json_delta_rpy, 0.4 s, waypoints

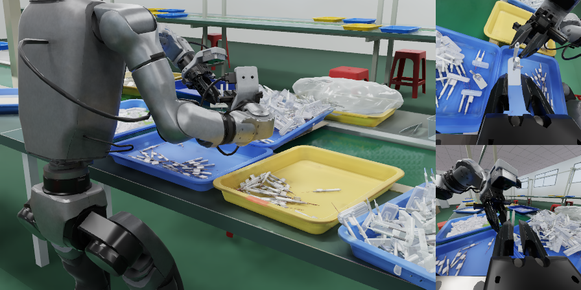R 309 -122 150, 52 84 15, 85 -52 -2, 12. L 306 -82 126, -6 -77 -63, -97 -11 23, 20. Camera -565 -816 395, 73 61 -32, 64 -77 0

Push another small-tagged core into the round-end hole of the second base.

{"right": {"position": {"x": -9.8, "y": -19.8, "z": 29.3}, "rotation": {"roll": 0.0, "pitch": -1.4, "yaw": 0.3}, "grip": 0.16}, "left": {"position": {"x": -0.3, "y": -0.7, "z": -1.1}, "rotation": {"roll": 0.3, "pitch": 0.0, "yaw": 0.1}, "grip": 0.00}}
